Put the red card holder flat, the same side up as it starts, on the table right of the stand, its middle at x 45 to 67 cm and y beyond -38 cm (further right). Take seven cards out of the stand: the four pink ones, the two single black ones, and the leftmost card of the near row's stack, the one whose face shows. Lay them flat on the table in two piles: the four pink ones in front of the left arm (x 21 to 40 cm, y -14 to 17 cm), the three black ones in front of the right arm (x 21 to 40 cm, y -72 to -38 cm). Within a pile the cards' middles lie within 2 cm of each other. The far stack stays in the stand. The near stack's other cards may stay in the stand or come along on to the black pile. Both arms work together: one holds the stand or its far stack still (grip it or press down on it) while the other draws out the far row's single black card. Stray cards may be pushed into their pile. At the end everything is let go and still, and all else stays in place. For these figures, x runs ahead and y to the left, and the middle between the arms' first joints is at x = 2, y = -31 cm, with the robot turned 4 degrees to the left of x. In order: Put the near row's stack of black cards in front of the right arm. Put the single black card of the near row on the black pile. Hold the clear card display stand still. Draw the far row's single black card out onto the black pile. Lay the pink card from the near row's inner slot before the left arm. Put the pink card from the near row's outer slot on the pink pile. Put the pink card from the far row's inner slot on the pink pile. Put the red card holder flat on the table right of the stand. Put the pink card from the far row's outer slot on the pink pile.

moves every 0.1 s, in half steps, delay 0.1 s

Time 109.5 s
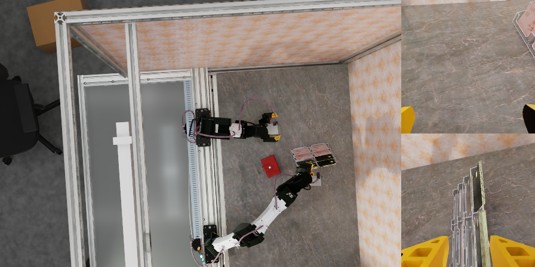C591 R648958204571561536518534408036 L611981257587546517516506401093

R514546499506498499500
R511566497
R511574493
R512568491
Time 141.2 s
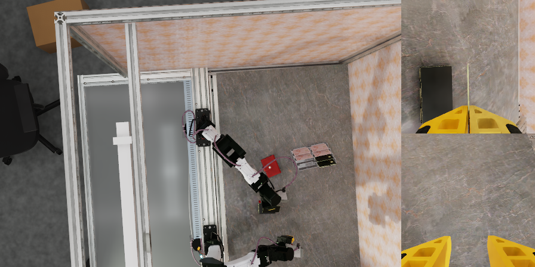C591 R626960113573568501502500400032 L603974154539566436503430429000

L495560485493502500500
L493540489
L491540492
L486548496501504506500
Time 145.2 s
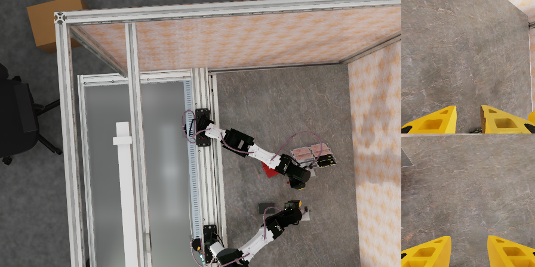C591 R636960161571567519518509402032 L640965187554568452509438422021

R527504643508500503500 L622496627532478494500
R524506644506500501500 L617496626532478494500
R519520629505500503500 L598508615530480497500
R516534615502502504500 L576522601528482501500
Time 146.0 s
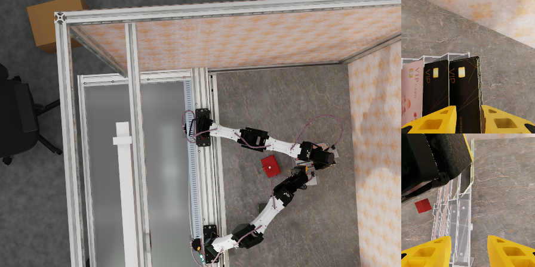C591 R644966201568567530525518405032 L669969212565571473517452414021

R501514503499506497500 L503502525508494503500
R501512503499506497500 L503500525508494503500
R501512503499506497500 L503500525508494503500
R501512503499506497500 L503500525506494501500
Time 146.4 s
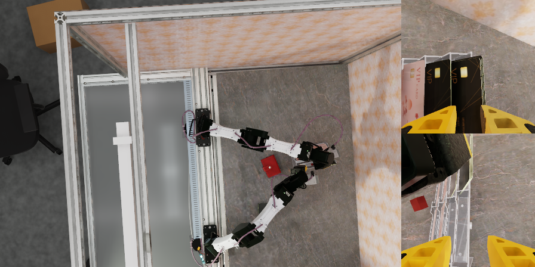C591 R644967201568567530524517405032 L669970213565572474517453413021

R501512503499506497500 L504498524506494501500
R501512503499506497500 L503498518503494502500
R500512504 L501498510
R498512503
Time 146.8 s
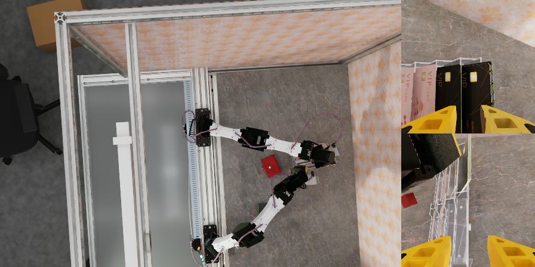C591 R644967201569566528523517404032 L670969216565573478520456413021

R496510502
R498506499
R498506496
R498508496
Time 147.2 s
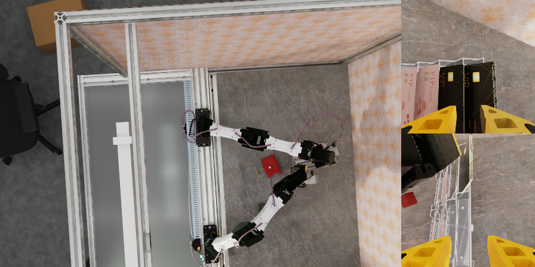C591 R644968201570565528522517404032 L669970216565573478521456413021

R497506498
hold
hold
hold
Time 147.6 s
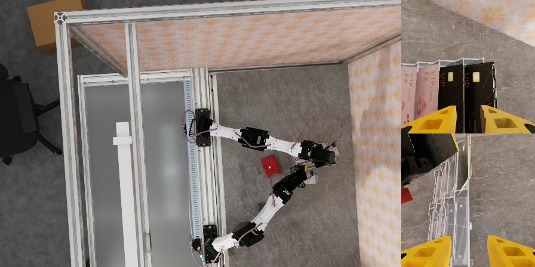C591 R644969201570566527522517404032 L669970216565573478521456413021

R500502500
R501504503
R503518507502500501500
R505530508504500500500
R505540508
R503544507
R503530507
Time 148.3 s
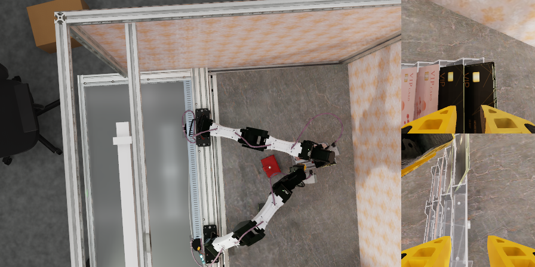C591 R644973201570566527521517404032 L669970216565573478521456413021

R505516508
R505502508
R505498508 L501500498
R501500506503500499489 L504510500
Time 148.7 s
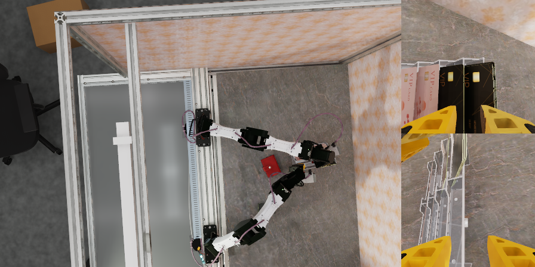C591 R644976201570566527521518404032 L669970216565573479521456413021

R501500506502500501489 L507518500501502498500
R501502503502500501487 L508534498
R501500503500498500492 L508548498
R501496503500498500490 L506552499
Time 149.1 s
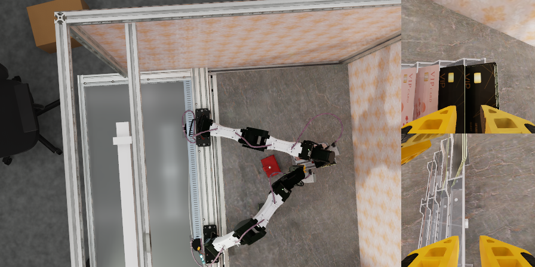C591 R645977202570566528521518404016 L670971216565573478521456413021

R501494503501498498494 L504548500
R501494503501498498489 L506530499
R501496503500498500492 L506516499
L506508499
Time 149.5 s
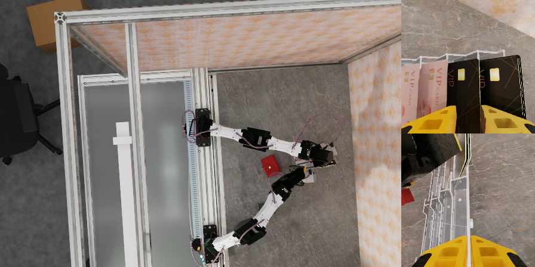C591 R645977202570565528521519404002 L670977216564574479521456413021

L503510499
L503510499
L501510498
L500510500
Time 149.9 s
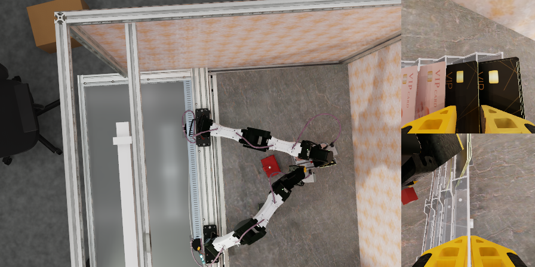C591 R645977202570565529521519404002 L670977216565573478521456413021

L500508500
L500506500
hold
hold
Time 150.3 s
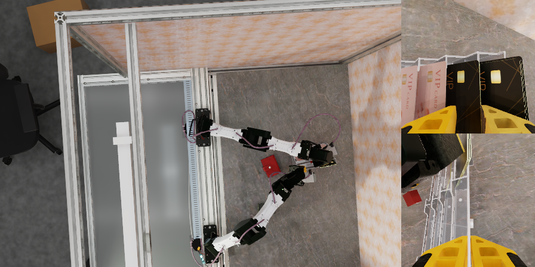C591 R645977202570565529521519404002 L670978216565573478520456413021

hold
hold
hold
L501502503
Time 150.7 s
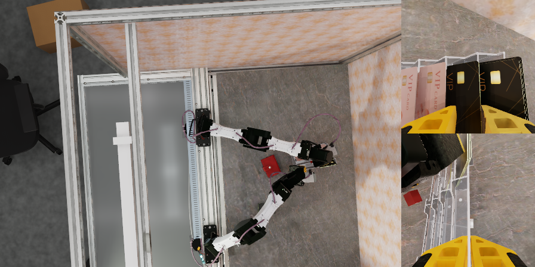C591 R645976202570565529521519404002 L671978216565572478520456412021

L503502507503498499500
L506500513507496497500
L510498518510494495500
L510498522515494495500
L509500524517494496500
L502504523517496499500
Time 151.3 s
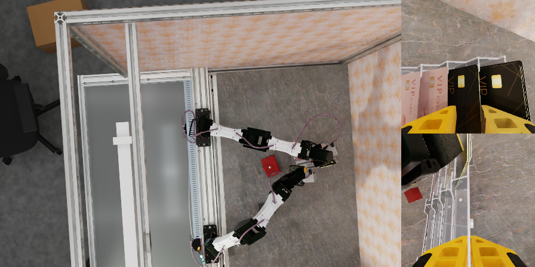C591 R645976202570565529522518404002 L671978217567572481519458411021

L496508521515496502500
L495506516511496502500
L495500511508496503500
L495498509505498503491
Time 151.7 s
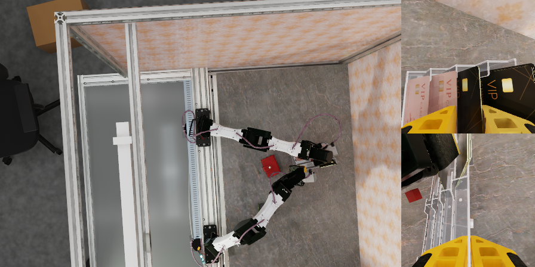C591 R645976202570565529522518404002 L672979219568572485519463409021

L495496509503498502491
L495496509502498504484
L494498510502496504488
L493498507
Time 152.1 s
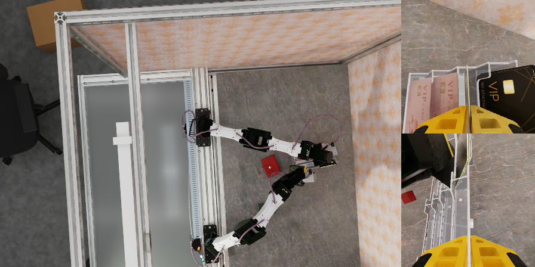C591 R645976202570565528522518404002 L672979219568572487520465408002

L496494500
L496488500
L496480500498500499500
L496446500497500493500
L496412500494500487500
L496380500493500481500
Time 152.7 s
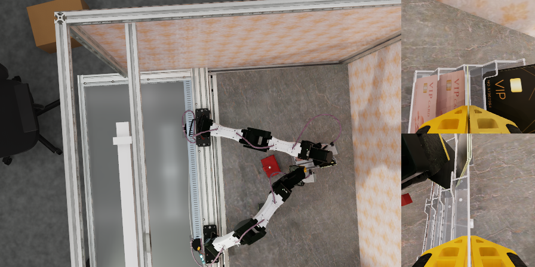C591 R645976202570565528521518404002 L672979220568573488520466408000

L497348501492500474500
L501352498493500472500
L503372499492500474500
L503406499495500481500
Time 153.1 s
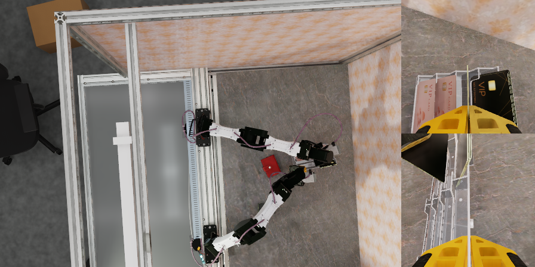C591 R645976202570565528521518404002 L671968220571569487519464409000

L503430499495500485500
L503436499495500485500
L504434500495500485500
L504434500495500485500
L503434499495500485500
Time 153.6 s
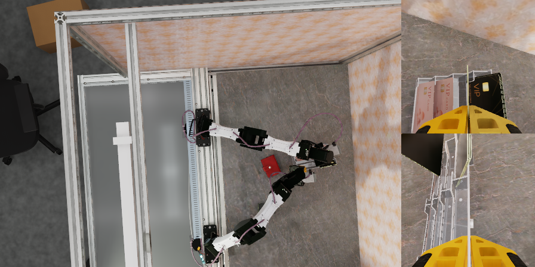C591 R645976202570565528521518404002 L671966220572568487518463409000

R498500499500502500530 L503438499495500485500
R498500499500502500530 L504450500496500488500
R500498500501502498520 L506474499497500493500
R503494502 L506498499
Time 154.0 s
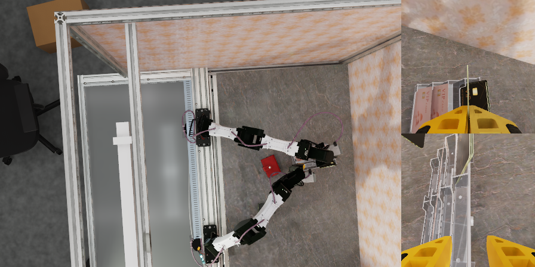C591 R644977202569567528522518404031 L670958220575565486516461409000

R503494502 L506508499
R503494502 L507508500
R503492502 L506508499
R503492502 L506508499
R503472502506502494500 L506508499
R503452502510502492500 L506508499
R502424501512500488500 L504510500
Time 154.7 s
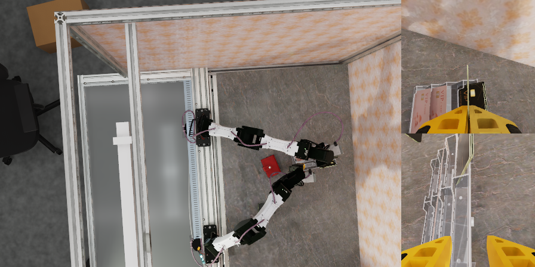C591 R644977202569566528522518404031 L671957220576563486516461409000

R502396501516500486500 L504510500
R502390501517500484500 L503512499
R502388501517500484500 L503512499
R500404500514500485500 L501510498
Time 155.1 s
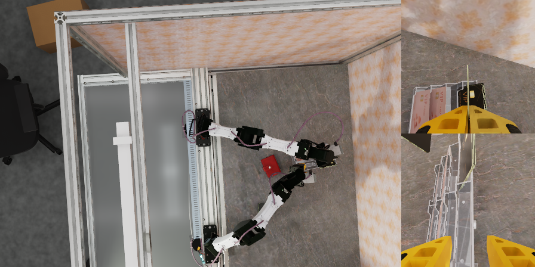C591 R645973202571564529522520404031 L671957220576563485516460409000

R500424500512500488500 L500506500
R501436498508500491500
R499440497508500491500
R499440497508500491500
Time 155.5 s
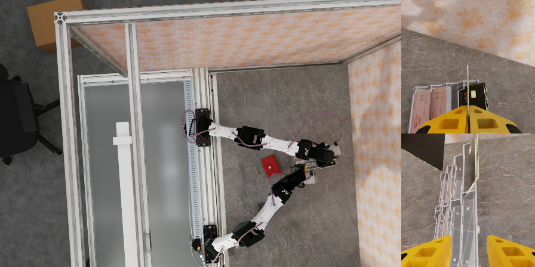C591 R645970202572562531522521405031 L671958220576564486516461409000

R499440497508500491500
R500444500507500493500
R500458500506500494500
R502480501
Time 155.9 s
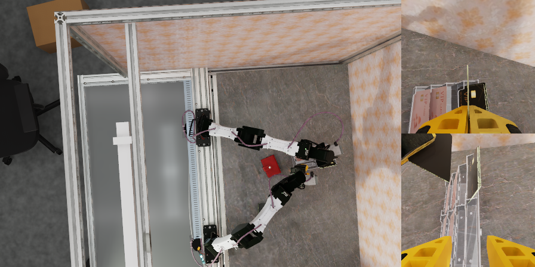C591 R645964202574560532523523405031 L671958220576564486516461409000

hold
R502504501
hold
R502504501
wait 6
R500498496 L498492499
R498496487 L498484499
R492488455 L488460488497500501500
